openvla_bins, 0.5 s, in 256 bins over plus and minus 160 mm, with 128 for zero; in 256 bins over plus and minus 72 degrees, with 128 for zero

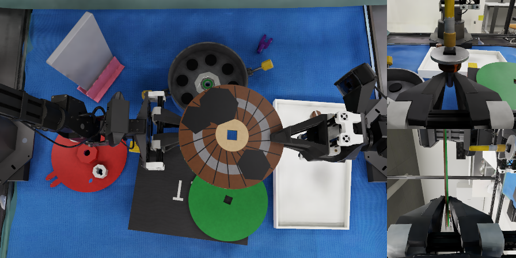R 127 13 522, -100 -4 -6, -7 23 97, 4. L 3 3 670, 100 -1 -3, 0 97 -23, 7. Camera 792, -2 -21 -98

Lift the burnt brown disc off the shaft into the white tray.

169 151 143 126 135 132 0 128 128 128 128 128 128 0
